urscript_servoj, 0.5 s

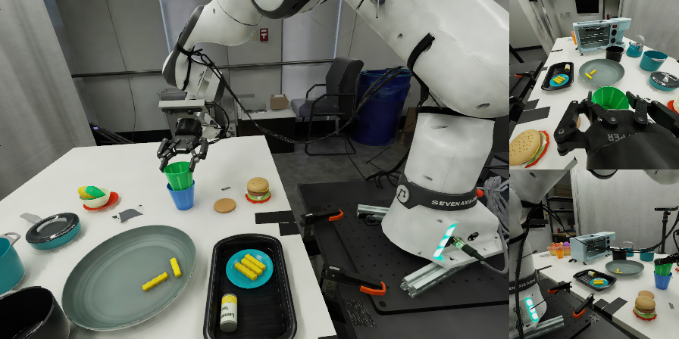R joints -31 49 -16 -87 59 84 35, 544 -230 131, 19 86 -47, 97 -23 -3, 78. Camera 365 380 449, -5 -88 -48, -100 8 -4
servoj([-0.5387, 0.8591, -0.2774, -1.5222, 1.0338, 1.4743, 0.6151])
rq_move(27)

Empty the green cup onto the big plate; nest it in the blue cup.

servoj([-0.5444, 0.9088, -0.2689, -1.4976, 1.0564, 1.5050, 0.5739])
rq_move(62)
